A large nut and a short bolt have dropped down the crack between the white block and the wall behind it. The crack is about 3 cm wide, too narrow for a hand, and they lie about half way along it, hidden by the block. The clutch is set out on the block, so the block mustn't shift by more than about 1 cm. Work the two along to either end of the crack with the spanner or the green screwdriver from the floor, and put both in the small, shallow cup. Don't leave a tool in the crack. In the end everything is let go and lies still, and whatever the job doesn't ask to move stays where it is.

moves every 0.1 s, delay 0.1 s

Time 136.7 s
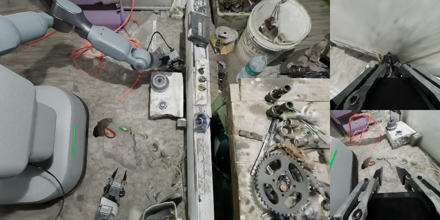C576 R449744237514563576595513472039e362659148 L531755386575561526533500406004e397670389

L489500523500496500497
L489499524500497500497
L491500519
L494499514
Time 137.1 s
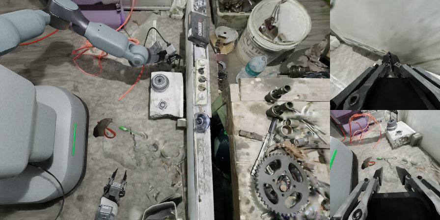C576 R449744237514563576595513472039e362659148 L527755395573562530538500408004e394668391

L497500507
L498500503e497503498
Le498504497
hold
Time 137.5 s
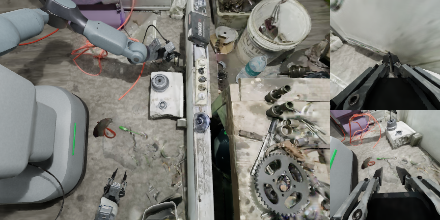C576 R449744237514563576595513472039e362659148 L526755398573561530538500408004e392668392

hold
hold
L502496495
L505492492501502500497
L511488484501504500497
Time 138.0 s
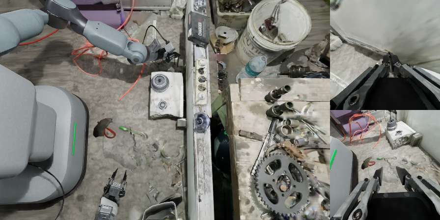C576 R449744237514563576595513472039e362659148 L526755396573562530538500407004e392668392

L515487478500506500497
L518492474500508500497
L518498472500508500497
L512507481500505500497
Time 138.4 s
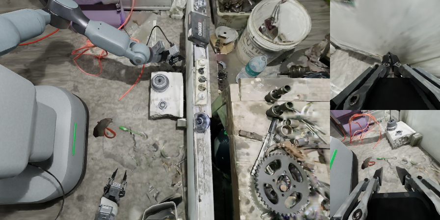C576 R449744237514563576595513472039e362659148 L532751387575562523529500404004e395668391

L507512492
L502512500
L501508502
L501504507
